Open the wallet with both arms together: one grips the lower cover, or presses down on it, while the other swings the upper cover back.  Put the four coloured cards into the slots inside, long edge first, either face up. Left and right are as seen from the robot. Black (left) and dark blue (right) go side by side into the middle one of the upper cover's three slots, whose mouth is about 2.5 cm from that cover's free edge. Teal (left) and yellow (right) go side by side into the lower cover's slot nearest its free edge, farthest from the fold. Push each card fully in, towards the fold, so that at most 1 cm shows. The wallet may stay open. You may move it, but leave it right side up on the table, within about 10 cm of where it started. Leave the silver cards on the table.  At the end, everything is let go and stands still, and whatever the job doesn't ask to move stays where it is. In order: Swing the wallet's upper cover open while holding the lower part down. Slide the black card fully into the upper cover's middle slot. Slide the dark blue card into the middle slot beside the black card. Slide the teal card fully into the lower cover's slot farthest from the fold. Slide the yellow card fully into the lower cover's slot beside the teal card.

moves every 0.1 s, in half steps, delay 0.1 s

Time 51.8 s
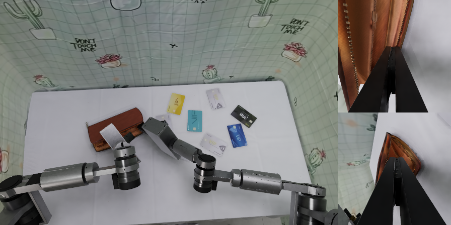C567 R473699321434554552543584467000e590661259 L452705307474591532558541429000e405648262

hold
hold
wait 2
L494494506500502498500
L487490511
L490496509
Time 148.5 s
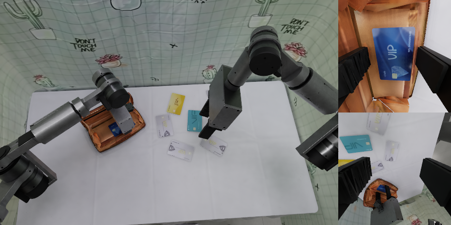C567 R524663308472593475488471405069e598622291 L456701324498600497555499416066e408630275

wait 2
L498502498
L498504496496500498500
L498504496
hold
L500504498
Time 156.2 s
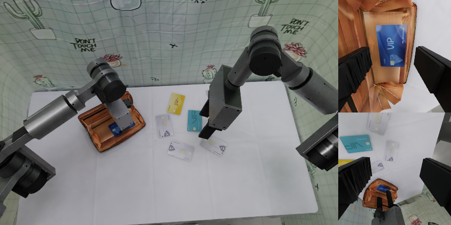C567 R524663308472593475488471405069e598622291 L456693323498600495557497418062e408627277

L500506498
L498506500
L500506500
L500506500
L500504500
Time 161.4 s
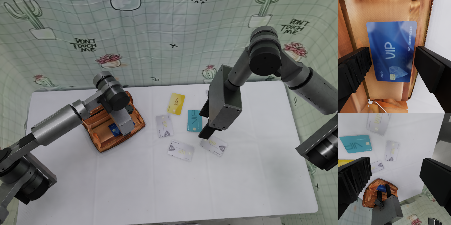C567 R524663308472593475488471405069e598622291 L455704323497600497557499418062e408631274

L500502500500500500495
L500502500500500500495
L500500500500500500491
L500500500500500500495
L500500500500500500491
L502500500500500500495
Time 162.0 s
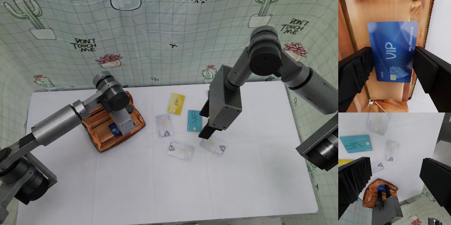C567 R524663308472593475488471405069e598622291 L455704323497600497557499418053e408631274

L500500500500500500492
L500500500500500500495
L500500500500500500495
L500500500500500500495
L500500500500500500505
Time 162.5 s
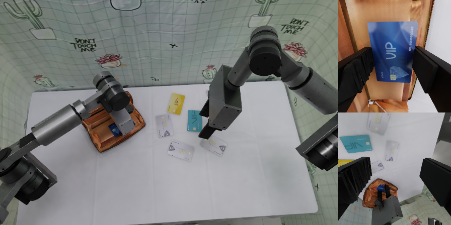C567 R524663308472593475488471405069e598622291 L455704323497600497557499418053e408631274

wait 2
L502488498
L504476496
L506474496
L506480496
L508484490500502498500
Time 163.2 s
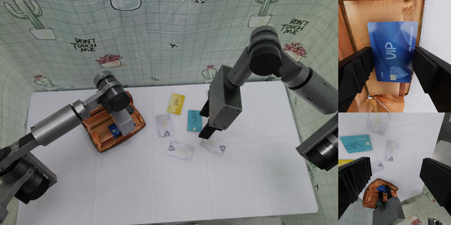C567 R524663308472593475488471405069e598622291 L456701321497600496557499418053e408631275

L511484485
L513484483500504500500
L513486485
L515494483500508500500
L517500479500512500500
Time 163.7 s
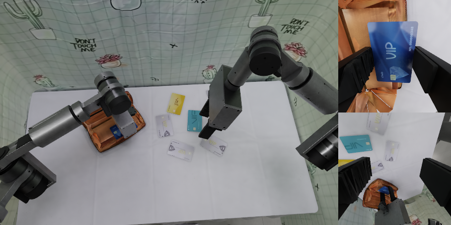C567 R524663308472593475488471405069e598622291 L459696318497600497554499416053e408631275

L517502479500512500500
L517502479500512498500
L515500481500510498500
L517502481500512500500
L519502483500516500500
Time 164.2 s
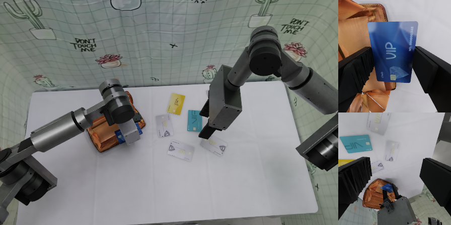C567 R524663308472593475488471405069e598622291 L464696313498600498544499410053e409632274

L519504481500516500500
L519504481500516498500
L515502485500512498500
L515502487502512500500
L519504483502516500500
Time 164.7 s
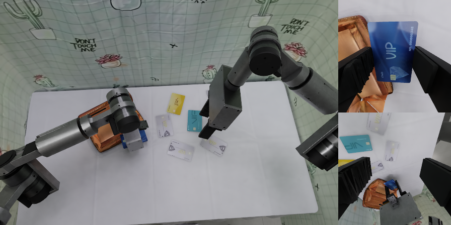C567 R524663308472593475488471405069e598622291 L469697308498600498531499405053e410633273

L521504481500516498500
L521504481500514498500
L517502485500512500500
L515502485500512500500
L517502483502514498500
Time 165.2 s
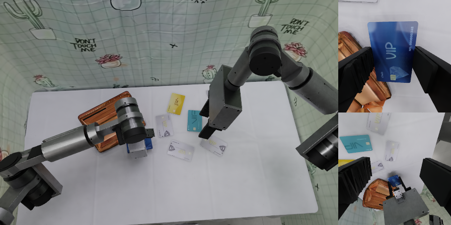C567 R524663308472593475488471405069e598622291 L473698304498600499519499402053e412634272

L519504481500516498500
L519504481500516500500
L515502487502512500500
L513506489500510498500
L513508489500510498500
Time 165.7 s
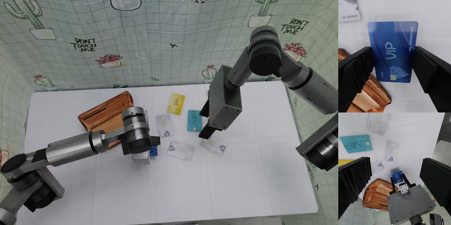C567 R524663308472593475488471405069e598622291 L478699299500600500505500400053e414635271

L511508489500508500500
L511506489500508500500
L508504490500508500500
L504508496
L502512498
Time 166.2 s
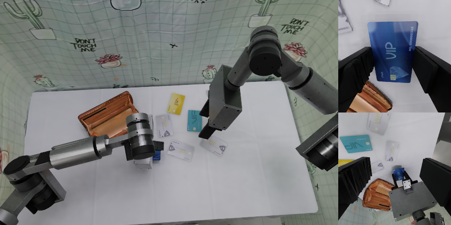C567 R524663308472593475488471405069e598622291 L481701296500600500497500400053e415636270

L500512498
L500510498
L500510500
L500508500
L500506498
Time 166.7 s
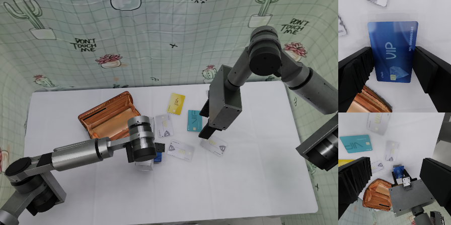C567 R524663308472593475488471405069e598622291 L481703296500600500497500400053e416637270

L500506498
L500506500
L500506500
L500504500
L500504500
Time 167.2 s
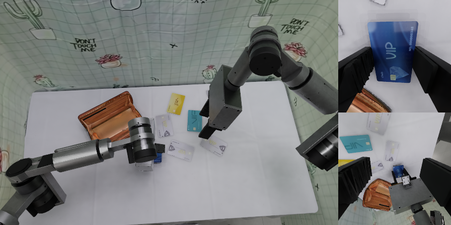C567 R524663308472593475488471405069e598622291 L481705296500600500497500400053e416637269

L500504500
L500506500
L500506500
L498504500
L498504500
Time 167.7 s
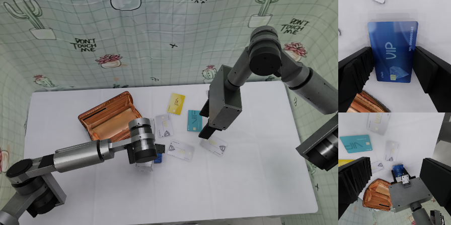C567 R524663308472593475488471405069e598622291 L481706296500600500497500400053e416638269

L500506500
L500506500
L500504500
hold
L500500500500502500514
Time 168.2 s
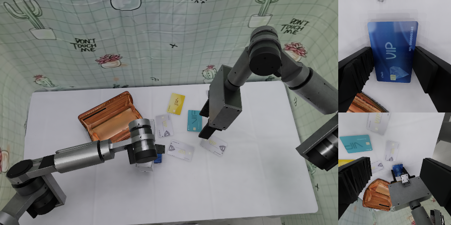C567 R524663308472593475488471405069e598622291 L481707296500600500497500400053e416638269

L500500500500502500514
hold
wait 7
L498490504
L496478506500496500500
L496474508
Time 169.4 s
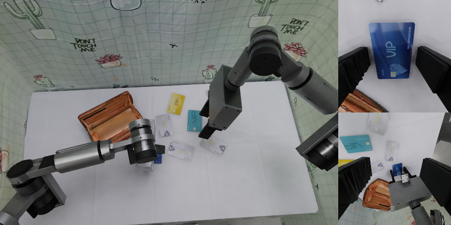C567 R524663308472593475488471405069e598622291 L481707296500600499497499400067e416638269

L496474508502496500500
L496472508
L496472508502498500500
L496474508502496498500
L491480512500494500500
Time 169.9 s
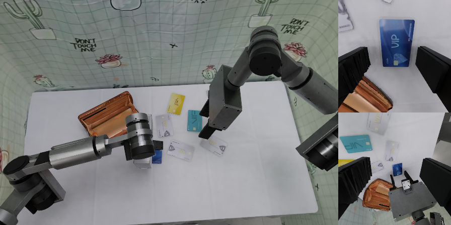C567 R524663308472593475488471405069e598622291 L479699298500600501500501400067e415635271

L487484517502490500500
L489482517502490500500
L487482517502490500500
L487482517502490500500
L485484517502492502500
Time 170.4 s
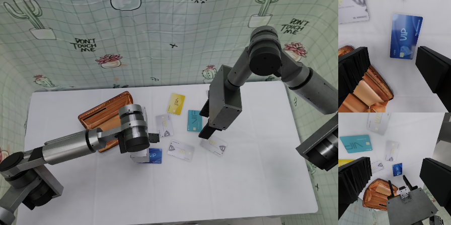C567 R524663308472593475488471405069e598622291 L476695302500600502508502400067e413633272

L487486519504490500500
L485488519502488500500
L483488519502490502500
L485488519504490500500
L485488519502488500500
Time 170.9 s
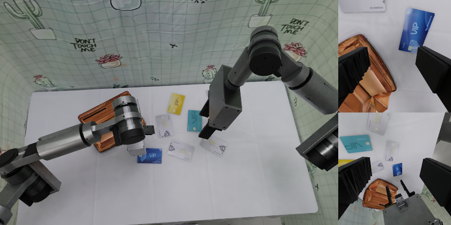C567 R524663308472593475488471405069e598622291 L472691307499600505518505402067e411631274

L485488519502488502500
L489490515502492500500
L487490515502492500500
L485488519502490500500
L485486519502490500500
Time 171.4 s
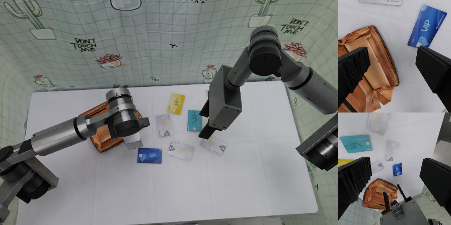C567 R524663308472593475488471405069e598622291 L469688311498600506526506404067e410630275

L483486519502488502500
L485486519504488500500
L485486519504490500500
L489490513502492500500
L491490514502492500500
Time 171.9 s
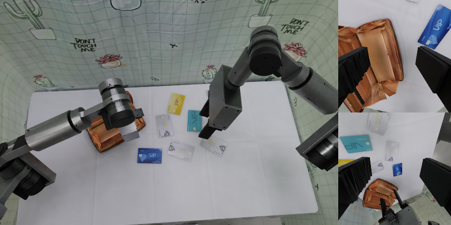C567 R524663308472593475488471405069e598622291 L465685316496600508537509407067e408627276

L485488517502490500500
L485488519502490500500
L485488519502490502500
L485486519502488502500
L485486517502488500500
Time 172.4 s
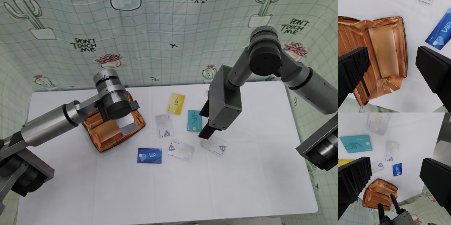C567 R524663308472593475488471405069e598622291 L461681321494599509545511412067e408625277

L489492511502494500500
L489496515502496500500
L487494521502494500500
L485494521502492500500
L485494521502492500500
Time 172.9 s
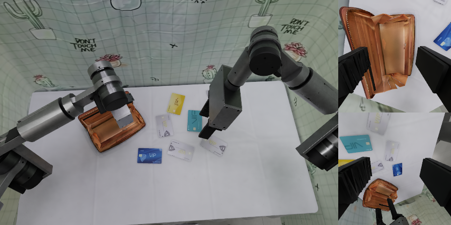C567 R524663308472593475488471405069e598622291 L457680326493599511551513415067e407623278

L483496523502492500500
L487496519
L487504515
L487512515500498500500
L485516515
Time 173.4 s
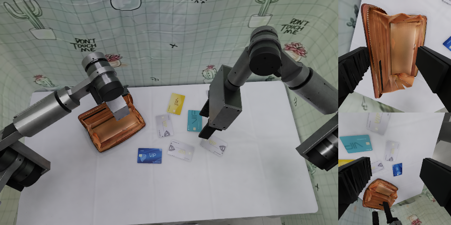C567 R524663308472593475488471405069e598622291 L453680331493599511555513418067e406622279

L483516515500498502500
L492522508
L498526500
L500528498
L500518498
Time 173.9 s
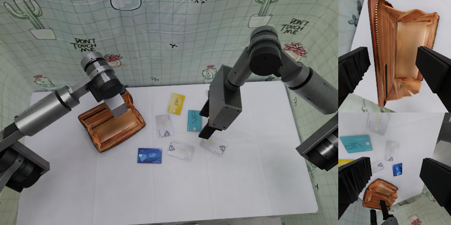C567 R524663308472593475488471405069e598622291 L451685334492599512557514419067e405623278

L504504490
L509498484
L509498486
L509498488
L509498486
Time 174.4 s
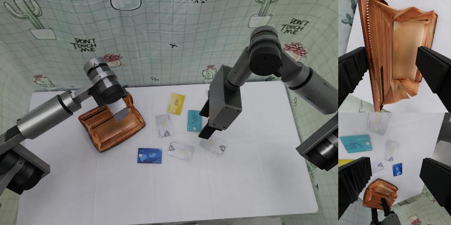C567 R524663308472593475488471405069e598622291 L452685332492599512556514419067e405625278

L509498486
L502494500
L495488512
L498480508500500498500
L500474502
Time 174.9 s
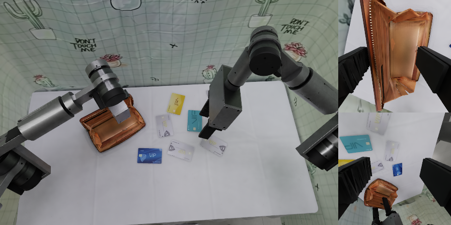C567 R524663308472593475488471405069e598622291 L453684330492599511556514419067e406624278

L502472500
L504472502
L502482500
L506496492502500502500
L513504485504502506500
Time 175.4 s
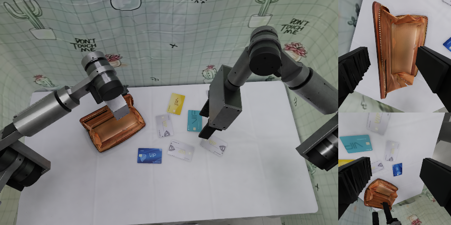C567 R524663308472593475488471405069e598622291 L454678330492599512557514419067e407622279

L515506483504502506500
L513506485502502506500
L509504486502502506500
L509504488
L509504488502502504500
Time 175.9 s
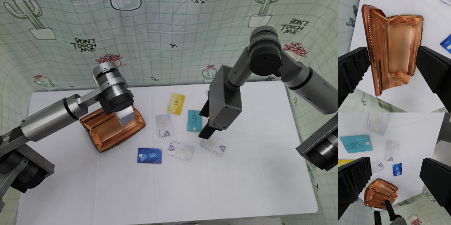C567 R524663308472593475488471405069e598622291 L457679327488598515554519418067e409623278

L508502490
L508502490502502502500
L506502492504500504500
L506502492
L506502492502502502500
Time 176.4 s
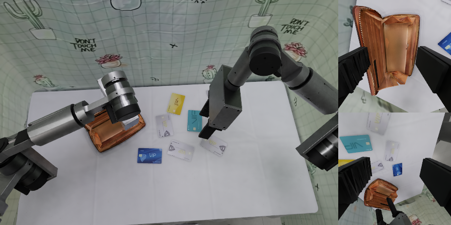C567 R524663308472593475488471405069e598622291 L459679324484597517553523418067e411624278

L504502494
L504502494
L504500496500500502500
L504500496
L504500496502500502500
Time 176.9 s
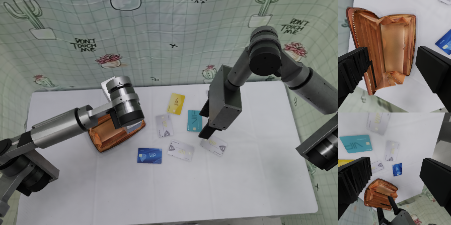C567 R524663308472593475488471405069e598622291 L460680323483597517552524418067e412624277

L502500496
L502502496
L502502496
L502500496502500502500
L504500496
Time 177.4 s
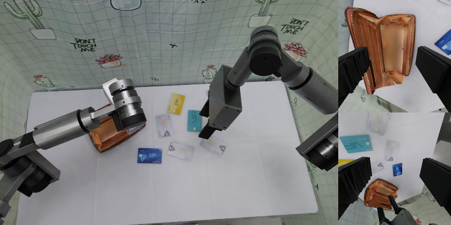C567 R524663308472593475488471405069e598622291 L460680322482596519552526418067e413625277

L504500496
L502500496500502502500
L502500496
L504502496
hold
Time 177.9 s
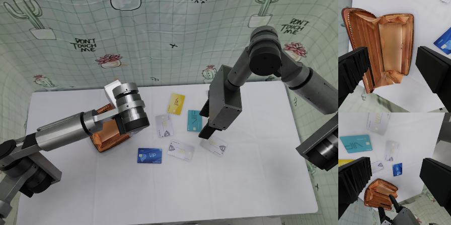C567 R524663308472593475488471405069e597622291 L461680321481596519551526418067e414625277

hold
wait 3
R492510500502500500500e496506498
R472542499508502500500e489526489
R450578496514502503500e479550477
R431600487518498505500e470566464
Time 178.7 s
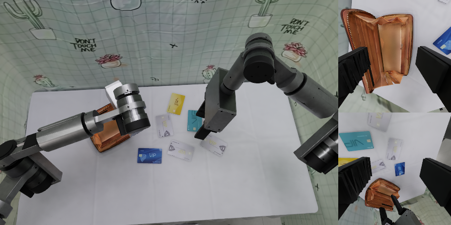C567 R518671309471594482487477403069e595628287 L461680321481596519551527418067e414625277

R415606474520496509500e466574454
R406596461521496513500e467576446
R404578453521494515500e469572442
R410556449519492519500e473562445
R428534454515492517500e480546453
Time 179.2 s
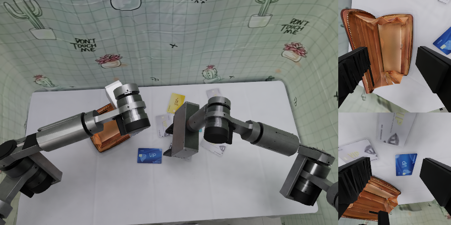C567 R493694300458591500493497400069e587644276 L461680321481596519551527418067e414625277

R457518470508496508500e487526471
R485506487e495510490
R498502498
hold
hold
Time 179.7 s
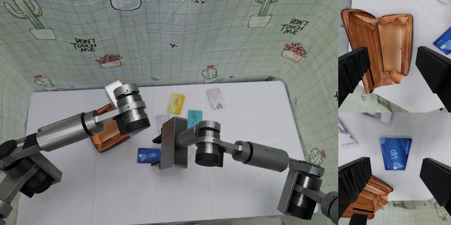C567 R487696295455589502496500400069e585650271 L461680321481596519551527418067e414625277

hold
R500508500
R500514500
R502514500
R502514500
R500514500e513492511
R500510500e513490515
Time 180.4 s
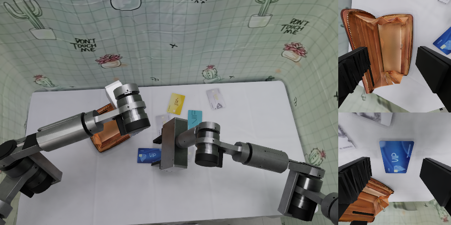C567 R487700296455589502495500400069e586650270 L461680321481596519551527418067e414625277

R504510502
R502510502
R502508500
R500508500
R500506500500498500500
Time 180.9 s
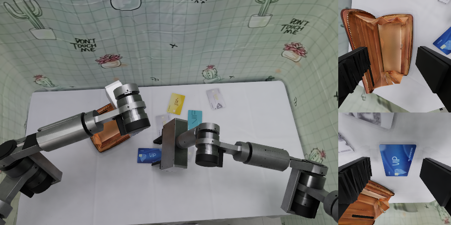C567 R487701296455589502495500400069e587650272 L461680321481596519551527418067e414625277

R502506500e509492510
R500506500e509492510
R502506502
R502504500
R500504500
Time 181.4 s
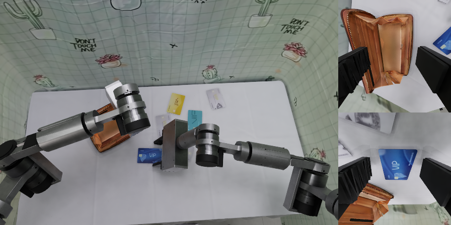C567 R488703296455589502496500400069e588649273 L461680321481596519551527418067e414625277

R500504500
R500504500
R500506500
R500506500
R502504500
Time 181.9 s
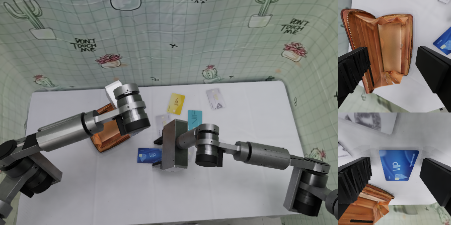C567 R488704296455589502496500400069e588649273 L461680321481596519551527418067e414625277

R500504500e506494508
R500504500e506492508
hold
hold
hold
